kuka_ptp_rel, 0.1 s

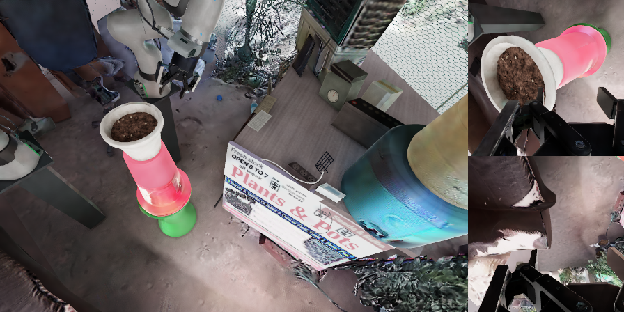R joints -3 -62 -8 -158 -5 125 -6, 347 -397 1130, 47 -2 -88, 2 100 -1, 88. L joints -23 -27 15 -146 -22 113 27, 350 182 1013, -16 -43 -89, 41 79 -46, 70. Camera 868 -156 1540, -30 47 -83, 75 66 10

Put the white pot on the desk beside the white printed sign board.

L: PTP_REL {A1 -0.29, A2 1.09, A3 0.07, A4 0.57, A5 -0.46, A6 0.30, A7 0.30}
L: GRIP(70.4)
